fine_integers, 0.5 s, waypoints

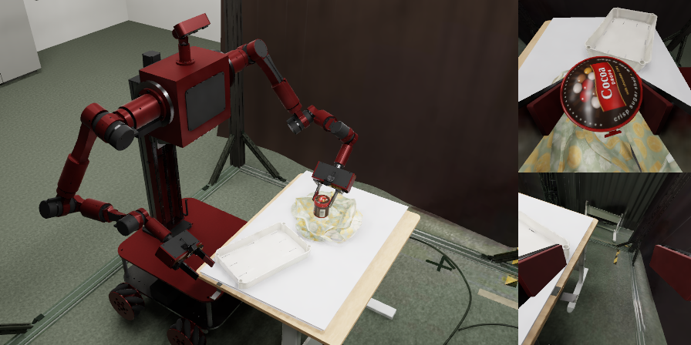R 389 -426 124, 93 0 -37, 11 -95 28, 92. L 547 136 119, -1 -77 -64, -100 0 1, 64. Camera 1205 -1304 1327, -46 69 -56, 83 56 0
38909,-42616,12385,24386,3663,16540,9160,54665,13572,11915,17000,-16882,7886,6410

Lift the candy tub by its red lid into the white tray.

38908,-42608,12386,24374,3675,16558,9160,54721,13536,16938,17010,-16939,7884,2360
